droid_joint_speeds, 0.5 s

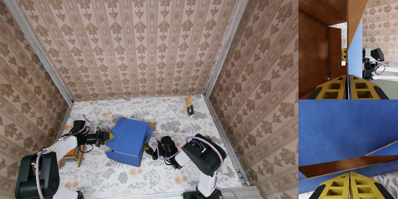R joints 35 105 24 53 -25 -12, 278 -31 50, 42 80 -43, 88 -47 -1, 0. L joints 2 92 49 -24 70 -16, 308 162 154, 17 -93 -31, -10 -33 94, 3. Camera -89 -35 896, 67 -4 -74, -7 -100 -1

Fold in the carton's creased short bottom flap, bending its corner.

[-0.25, -0.54, -0.10, -0.63, -0.25, -0.26, 1.00, 0.00, 0.00, 0.00, 0.01, 0.00, -0.01, 1.00]
